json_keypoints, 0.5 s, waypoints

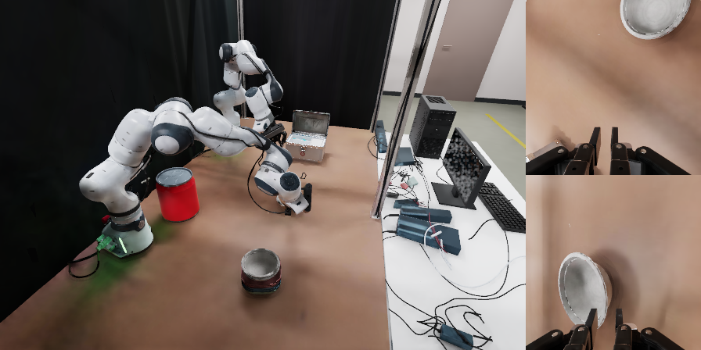R 574 -151 86, -12 62 -77, 14 -76 -63, 23. L 458 126 227, 37 22 -90, -77 -47 -43, 14. Camera 782 -1179 875, -27 82 -51, 95 31 0
{"right": {"points": [587.9, -225.5, 179.2, 570.9, -134.3, 100.0, 577.0, -166.8, 72.9]}, "left": {"points": [413.8, 99.4, 335.6, 444.5, 117.6, 219.7, 471.1, 133.6, 234.3]}}

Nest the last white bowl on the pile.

{"right": {"points": [583.8, -177.1, 127.4, 565.4, -86.7, 47.8, 571.6, -118.8, 21.0]}, "left": {"points": [413.9, 99.3, 335.5, 444.4, 117.4, 219.6, 471.3, 133.7, 234.4]}}
